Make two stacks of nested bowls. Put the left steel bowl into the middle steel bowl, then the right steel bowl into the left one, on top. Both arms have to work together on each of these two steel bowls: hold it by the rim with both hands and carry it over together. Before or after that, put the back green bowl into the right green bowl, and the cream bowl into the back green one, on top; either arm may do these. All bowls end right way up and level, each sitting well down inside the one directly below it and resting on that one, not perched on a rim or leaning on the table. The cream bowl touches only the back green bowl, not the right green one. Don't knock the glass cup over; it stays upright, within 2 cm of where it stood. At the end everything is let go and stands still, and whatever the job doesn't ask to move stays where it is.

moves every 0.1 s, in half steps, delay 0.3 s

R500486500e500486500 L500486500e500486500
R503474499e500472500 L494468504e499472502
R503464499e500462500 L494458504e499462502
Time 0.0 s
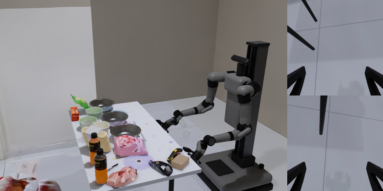C519 R525775779429569487463479591089e637717809 L568768648432564463468520593089e676717697

R503460499e500458500 L497454503e499458502
R502460501e500458500 L497454503e500456500
R500458500e500456500 L497454503e500456500
R501458498e500456500 L496454505e499456502
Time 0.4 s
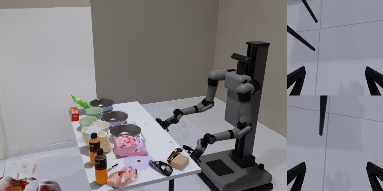C519 R525771779429569487463479591089e637714809 L568764648432564463468520593089e676714697

R501458498e500456500 L497452503e499456502
R501458498e500456500 L497454503e499456502
R503458499e500458500 L497456503e499456502
R503458499e502458501 L496456505e499456502
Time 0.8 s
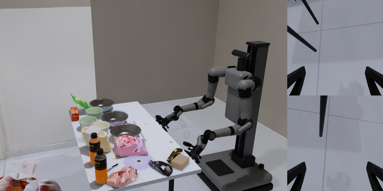C519 R525764779429569487463479591089e637707809 L568757648432564463468520593089e676707697

R501458498e500458500 L496454505e499456502
R502460501e500456500 L497452503e499456502
R503458499e500456500 L497454503e499456502
R503458499e500456500 L497456503e499456502
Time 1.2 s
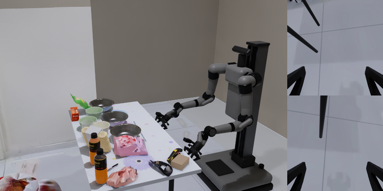C519 R525757779429569487463479591089e637700809 L568750648432564463468520593089e676700697

R501458498e500458500 L497454503e499458502
R500458500e500458500 L497454503e500458500
R503458499e500458500 L497456503e500456500
R503458499e500456500 L497456503e499456502
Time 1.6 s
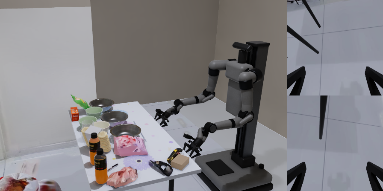C519 R525750779429569487463479591089e637692809 L568743648432564463468520593089e676692697

R502458501e500456500 L497452503e499456502
R500458500e500456500 L496454505e499456502
R502458501e500456500 L496454505e499456502
R503458499e500456500 L496454505e499456502
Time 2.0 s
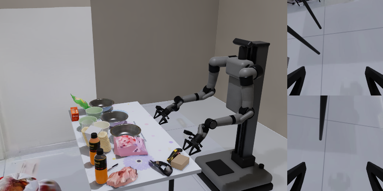C519 R525743779429569487463479591089e637686809 L568736648432564463468520593089e676686697

R501458498e500458500 L497454503e499456502
R500458500e500458500 L497454503e499458502
R501458498e500458500 L497456503e500456500
R503458499e500456500 L497456501e500456500
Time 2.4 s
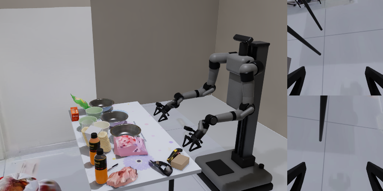C519 R525736779429569487463479591089e637678809 L568729648432564463468520593089e676678697

R503458499e500456500 L497454503e499456502
R503458499e500456500 L497454503e499456502
R500458500e500456500 L497454503e500456500
R500458500e500458500 L497454501e500456500
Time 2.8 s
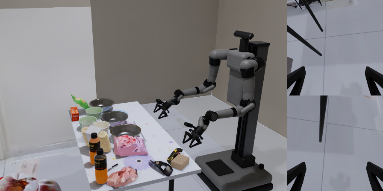C519 R525729779429569487463479591089e637672809 L568722648432564463468520593089e676672697

R503458499e500458500 L497454501e500456500
R503458499e500456500 L497454503e499456502
R502458501e500456500 L497454503e499456502
R500458500e500456500 L497454503e500456500
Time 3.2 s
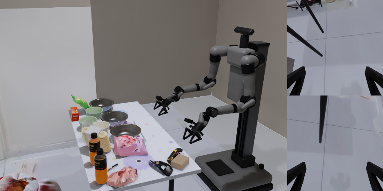C519 R525722779429569487463479591089e637665809 L568715648432564463468520593089e676665697

R500458500e500458500 L497454503e500456500
R503458499e500458500 L497454501e500456500
R503458499e500456500 L497454501e499456502
R503460499e500456500 L497454501e499456502
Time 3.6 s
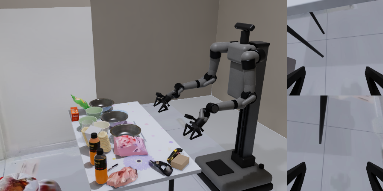C519 R525715779429569487463479591089e637657809 L568708648432564463468520593089e676657697

R502458501e500458500 L497454503e500456500
R500458500e500458500 L497454503e500456500
R503460499e500458500 L497454503e499456502
R503458499e500456500 L497454501e499456502
